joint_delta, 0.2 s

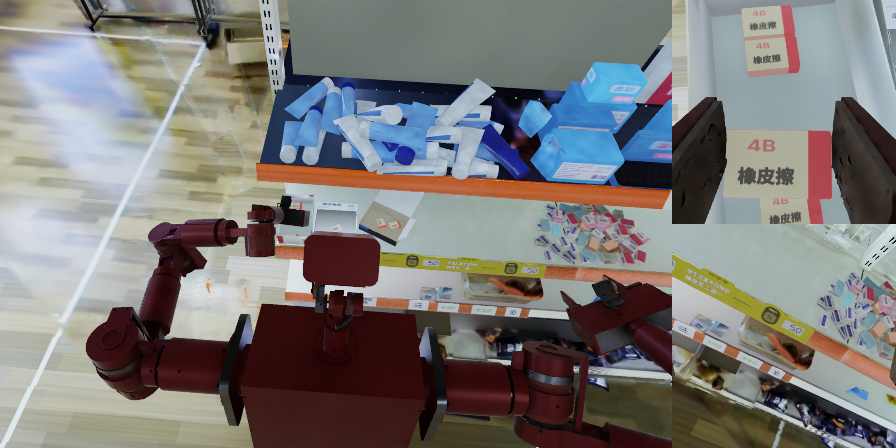R joints 146 26 -44 -117 129 105 17, 180 -479 337, 77 1 -64, 31 -88 36, 74. L joints -6 82 -18 -107 -47 103 -81, 483 160 82, 58 -10 -81, -10 -99 5, 33. Camera -167 -1 1029, 55 2 -83, 7 -100 2

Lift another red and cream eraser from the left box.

L505501493499502492488489
